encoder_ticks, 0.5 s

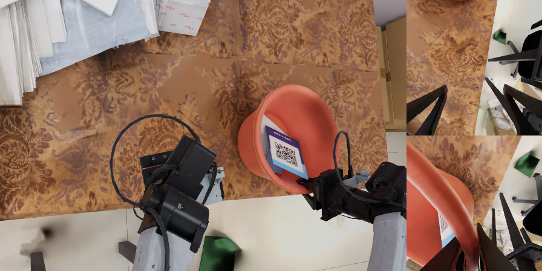R joints -48 101 79 -65 -16 28, 257 -387 114, 25 14 -96, -94 -22 -28, 17. L joints -31 93 75 -59 15 47, 267 -47 137, 5 -34 -94, -99 -16 1, 98. Camera 299 195 856, 9 -41 -91, -5 -91 41
1497,3192,2949,1308,1862,2371,17,1690,3110,2905,1378,2222,2585,98

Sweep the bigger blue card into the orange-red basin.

1631,3261,3054,1376,1927,2603,0,1690,3110,2905,1378,2222,2585,98
